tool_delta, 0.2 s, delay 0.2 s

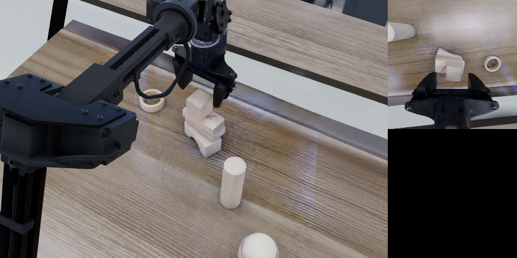R 13 477 449, 1 100 3, -82 -1 57, 52. Camera 588, 0 79 62, 100 0 0

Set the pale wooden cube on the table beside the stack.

R503505527501501511500
